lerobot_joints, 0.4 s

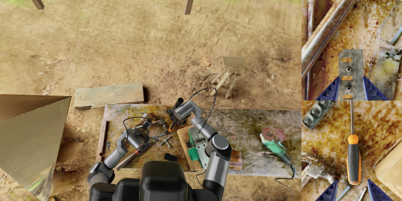R joints -78 -40 65 -63 -79 76 -21, 488 -147 100, 13 5 -99, -48 -87 -11, 44. L joints -29 21 -28 -105 24 88 80, 393 69 44, 34 -23 -91, -55 -83 1, 35. Camera 73 20 1327, 43 1 -91, 4 -100 1
{"right_j1.pos": -77.6, "right_j2.pos": -40.3, "right_j3.pos": 65.0, "right_j4.pos": -63.3, "right_j5.pos": -79.4, "right_j6.pos": 75.5, "right_j7.pos": -21.4, "right_grip.pos": 42, "left_j1.pos": -28.9, "left_j2.pos": 20.9, "left_j3.pos": -27.7, "left_j4.pos": -105.5, "left_j5.pos": 24.4, "left_j6.pos": 87.8, "left_j7.pos": 80.5, "left_grip.pos": 34}

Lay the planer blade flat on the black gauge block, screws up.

{"right_j1.pos": -77.6, "right_j2.pos": -40.3, "right_j3.pos": 65.0, "right_j4.pos": -63.3, "right_j5.pos": -79.4, "right_j6.pos": 75.5, "right_j7.pos": -21.4, "right_grip.pos": 43, "left_j1.pos": -32.1, "left_j2.pos": 23.1, "left_j3.pos": -30.3, "left_j4.pos": -112.0, "left_j5.pos": 31.5, "left_j6.pos": 91.9, "left_j7.pos": 85.5, "left_grip.pos": 0}
